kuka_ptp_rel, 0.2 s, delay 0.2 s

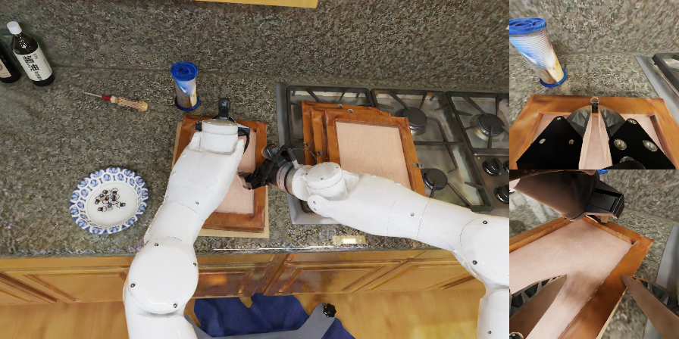R joints 16 -74 -36 -78 125 13 -16, 644 70 58, 63 43 -65, 56 -83 0, 85. L joints -3 -71 18 -44 -115 32 17, 792 141 57, 73 -10 -67, -14 -99 0, 10. Camera 151 199 878, 50 -14 -86, -10 -99 11

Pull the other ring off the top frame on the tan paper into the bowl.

R: PTP_REL {A1 0.04, A2 -0.01, A3 0.02, A4 0.07, A5 0.03, A6 0.09, A7 0.03}
R: GRIP(84.6)
L: PTP_REL {A1 -2.79, A2 7.76, A3 -0.60, A4 -10.32, A5 -1.60, A6 0.33, A7 3.97}
L: GRIP(0.0)
